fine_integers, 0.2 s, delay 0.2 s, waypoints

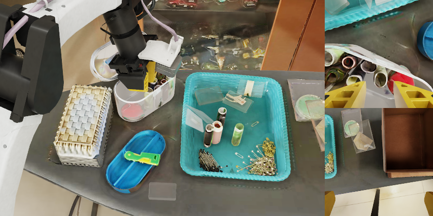R 275 -352 304, 47 1 -88, -1 -100 -1, 94. L 419 137 80, -11 -30 -95, -98 22 4, 27. Camera -124 -1 709, 60 12 -79, 18 -98 0
27454,-35172,30445,-30379,155,-7670,9380,41874,13678,7964,17925,-22173,2424,2729

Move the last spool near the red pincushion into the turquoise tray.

27467,-35177,30465,-30372,173,-7688,9400,40983,13963,8481,17814,-22099,2960,2695
